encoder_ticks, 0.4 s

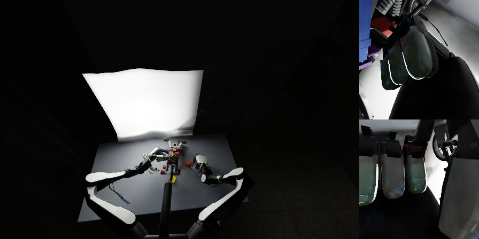R joints -55 -61 52 -120 -58 107, 416 -172 33, 26 83 -50, -96 30 -1, 22, tips 44 94 64, 48 50 72, 19 76 -1, 32 72 -13, 47 73 -29. L joints 35 -59 53 -49 -25 21, 426 18 187, 7 -99 15, 89 0 -46, 18, tips 15 -93 65, 20 -51 71, 9 -76 -4, 27 -74 -14, 44 -77 -30. Camera -43 -41 1200, 63 -2 -78, -2 -100 1
1420,1352,2636,683,1390,3263,22,44,94,64,48,50,72,19,76,-1,32,72,-13,47,73,-29,2451,1373,2655,1491,1767,2291,18,15,-93,65,20,-51,71,9,-76,-4,27,-74,-14,44,-77,-30

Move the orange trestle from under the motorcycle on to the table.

1440,1411,2593,691,1415,3252,28,44,94,64,48,50,72,19,76,-1,32,72,-13,47,73,-29,2513,1352,2664,1608,1668,2198,0,15,-93,65,20,-51,71,9,-76,-4,27,-74,-14,44,-77,-30
